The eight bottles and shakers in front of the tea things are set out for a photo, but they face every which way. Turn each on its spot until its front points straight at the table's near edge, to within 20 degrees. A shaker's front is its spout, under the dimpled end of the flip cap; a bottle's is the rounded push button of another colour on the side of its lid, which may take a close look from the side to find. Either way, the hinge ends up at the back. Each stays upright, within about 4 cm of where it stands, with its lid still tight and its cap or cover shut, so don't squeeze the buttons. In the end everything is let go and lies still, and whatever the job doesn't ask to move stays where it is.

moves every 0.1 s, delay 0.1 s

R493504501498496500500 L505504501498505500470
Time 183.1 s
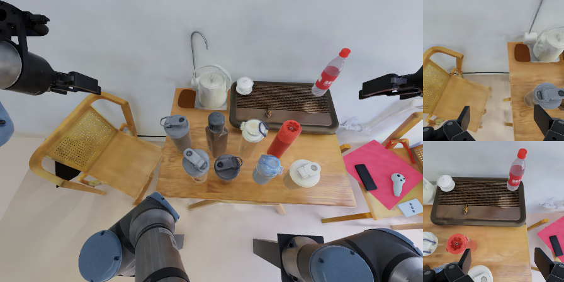C563 R594586320505589546600499493087 L415586331504588548600500492088

R485509502497492500500 L510509502497510500470
R465521505492481500500 L524521504493523502470
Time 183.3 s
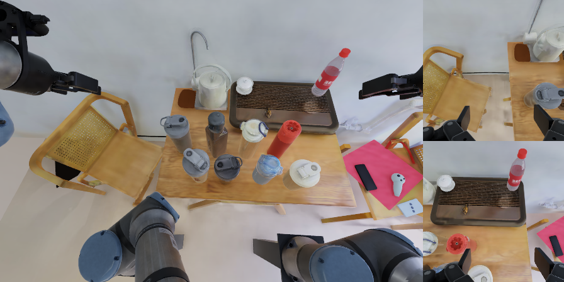C563 R594587321504589546600499494087 L416586331505588548600500491088

R448531508489471499500 L537531506489535503490
R431542510485461498500 L551543509485548506485
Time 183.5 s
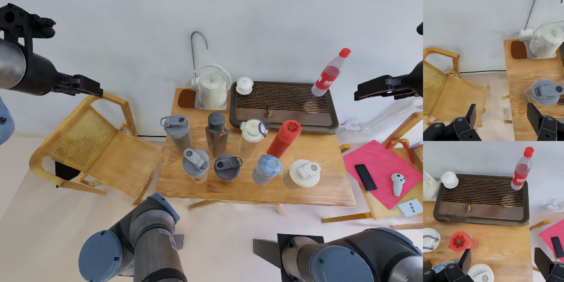C563 R591588321502590544600498499087 L418588331508589545599500484065

R419550512482455497500 L560552510483557508500
R412554512481451494500 L566558511482564511500
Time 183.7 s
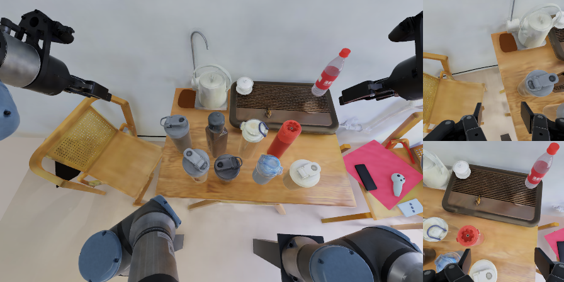C563 R583593323496592539599498514087 L423593332513591538594500467058

R408557512481449493500 L570561511482568514500
R407557512482447490500 L571562512484569516500
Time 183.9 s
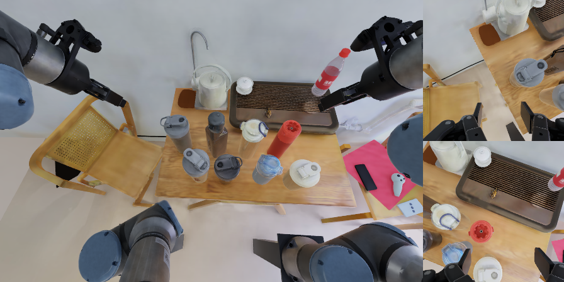C563 R573599324491595530594498534087 L431600334518595527583501444058

R406557512482447489500 L572562512486569518500
R411554512484449487500 L567557512490565519500
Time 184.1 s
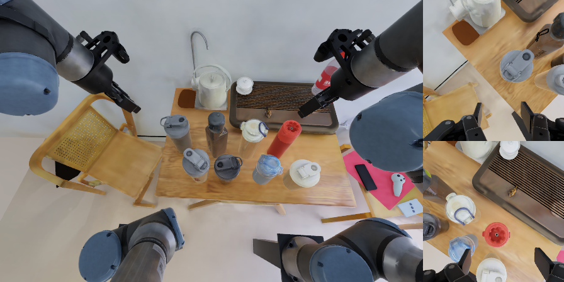C563 R562606326489597520584498554087 L439607335518597515563500422058

R415551511486452487500 L562553511493560518500
R428543510489459488500 L552543510496550516500
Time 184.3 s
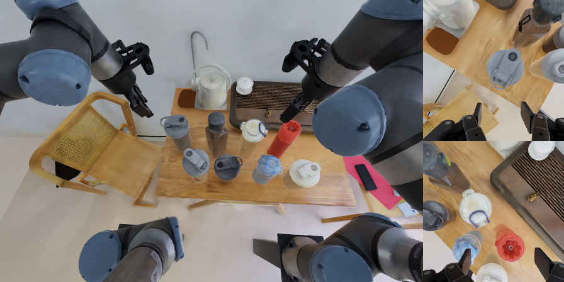C563 R551613328491599511571499571087 L448614336513599506539500408058

R439536508492466489500 L543535508497541513500
R456525506495475492500 L531524506499530509500
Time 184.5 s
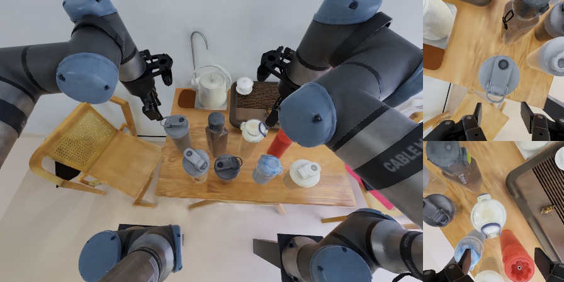C563 R542619329494600504557499582087 L454620337507600501517500402058

R469517504497483495500 L522516505499520507500
R481510503498490497500 L513510503500512504500
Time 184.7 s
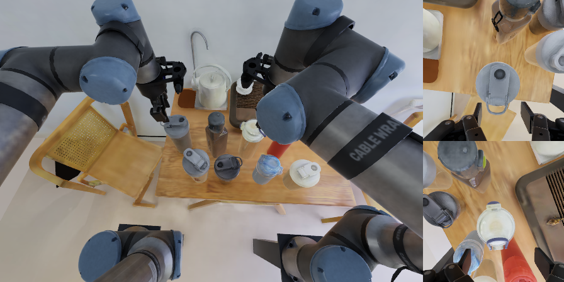C563 R536622330498600501547500588087 L459624338503600500504500400058

R489505501499494498500 L508505503500507502500
R494503501499497499500 L504502502500504501500
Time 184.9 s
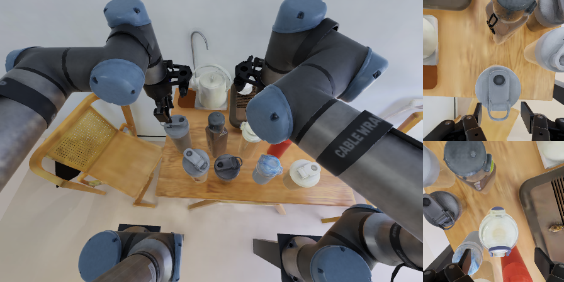C563 R533624330499600500542500591087 L460625338501600500498500400058

R497501500 L502501501
hold
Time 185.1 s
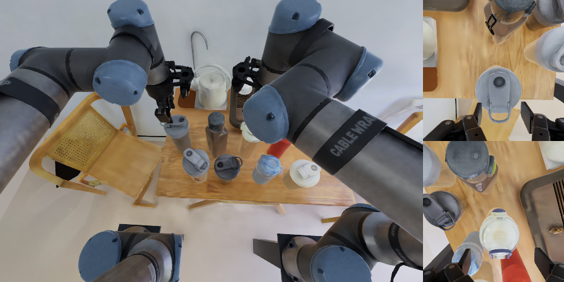C563 R533624330500600500541500591087 L461625338500600500496500400058

hold
hold
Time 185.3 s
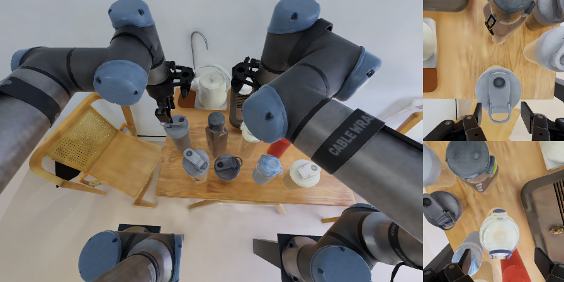C563 R533624330500600500541500591087 L461625338500600499495499400058

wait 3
R500515500 L501510500500499500500
R501531499 L503521500500498500500
R501544499 L503530499
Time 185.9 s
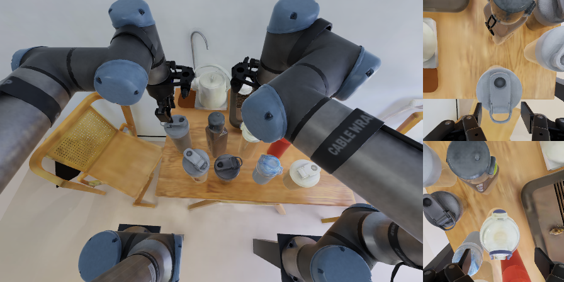C563 R532625331500600500540500592087 L461626339500600500495500400058

R501552499 L502537499
R501545499 L501532499
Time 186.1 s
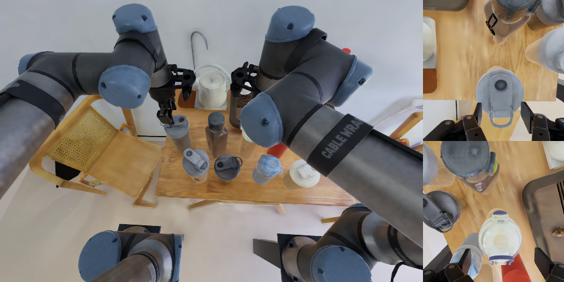C563 R532629330500600500540500592087 L462629339500600500496500400058

R501537500 L500527499
R501523500 L500517499
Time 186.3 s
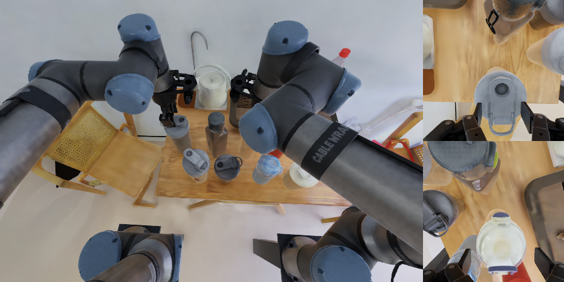C563 R532635330500600500540500592087 L462633339500600500496500400058

R501513500 L500509499
R501505500500500500460 L500503499500499500460
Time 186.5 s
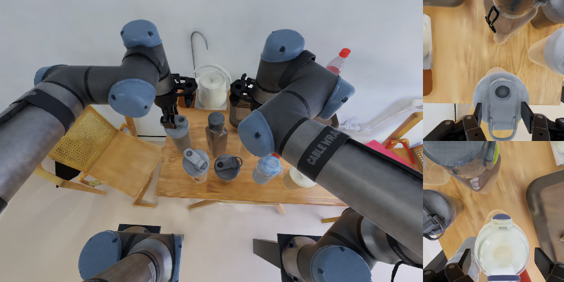C563 R532639330500600500540500592087 L462635339500600500496500400058

R501500500500500500460 L500499499500499500460
R501497500500490500460 L500497499500508500460
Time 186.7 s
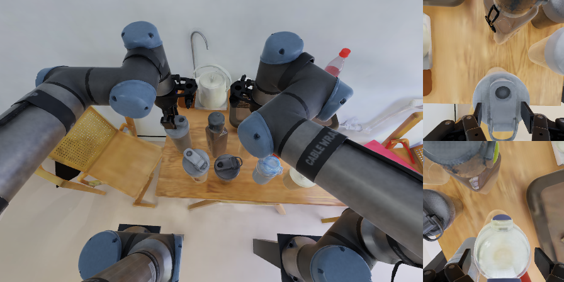C563 R532639330500600500540500592087 L462636339500600500496500400058

R501496500500480500490 L500495498500517500490
R501496500500458500460 L500495499500535500466
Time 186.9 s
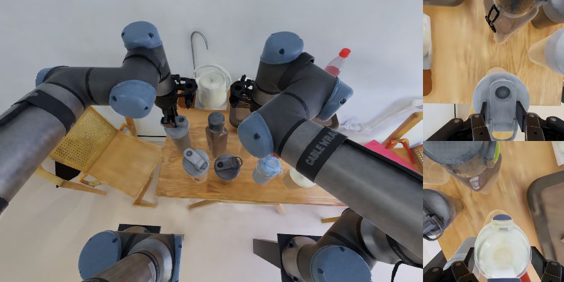C563 R532639330500600500538500592077 L462636339500600500495500400039

R500496500500439500460 L500496499500551500475
R500497500501425500460 L500497499500563500475
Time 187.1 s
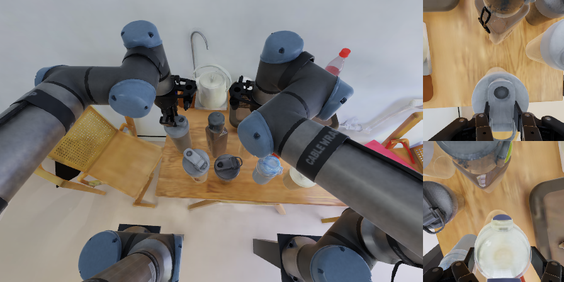C563 R532639330500600499525501597077 L462635339500600500483500401034

R501498500501415500490 L500498499500571500475
R501499500501411500490 L500499499500575500490
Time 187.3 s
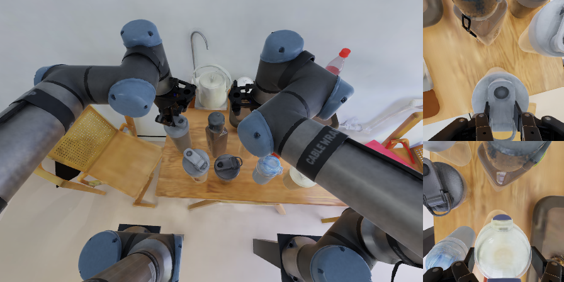C563 R532638330500600499495501600077 L462635339500600500459500409034

R501499500500408500490 L500499499500577500490
R501500500500406500490 L500499499500578500490
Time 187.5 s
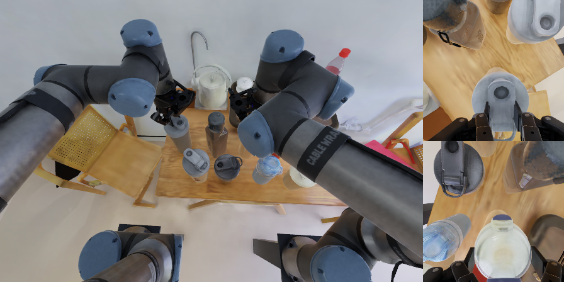C563 R532638330500600500461500592077 L462635339500600500433500425034

R501500500500404500490 L500499499500578500490
R500502500500414500490 L500501499500568500490
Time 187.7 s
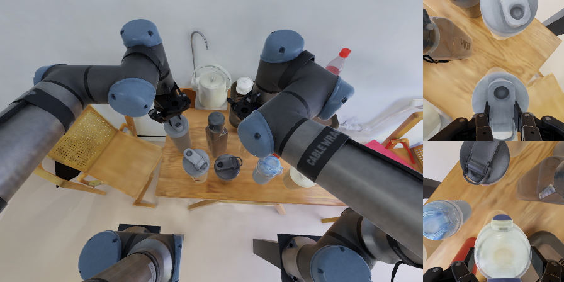C563 R532638330500600500432500573077 L462635339500600500413500451034

R500503500500424500490 L500503500500558500490
R500503500500444500490 L500503500500540500490
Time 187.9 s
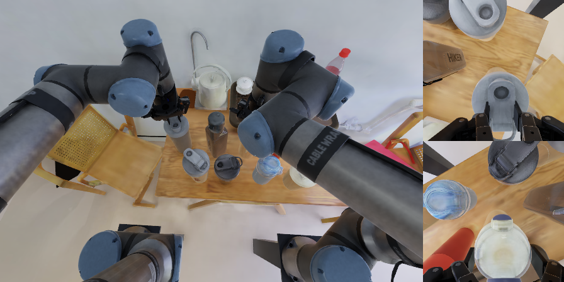C563 R532638330500600500411500545077 L462635339500600500402500479034

R500503500500464500490 L500503500500525500490
R501502500500480500490 L500502499500513500490
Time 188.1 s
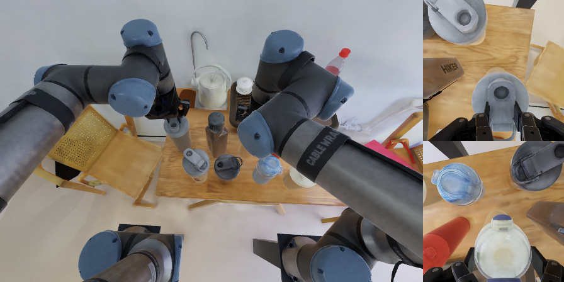C563 R532638330500600500402500520077 L462635339500600500400500499034

R501502500500491500490 L500502499500506500490
R501501500500496500490
